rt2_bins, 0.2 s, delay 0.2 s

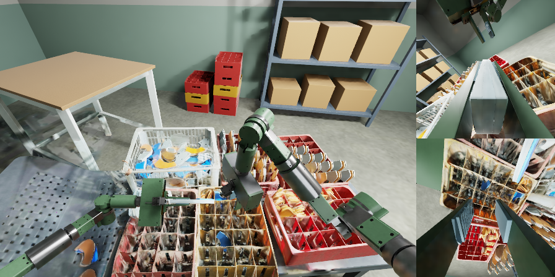R 512 -87 352, 4 4 -100, 94 35 6, 32. L 540 79 311, 2 -100 -4, -84 0 -54, 12. Base. Camera 135 -1 908, 79 0 -62, 0 -100 -1

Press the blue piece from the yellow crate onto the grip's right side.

0 131 127 107 127 128 112 190 143 137 131 132 177 138 255 128 128 128
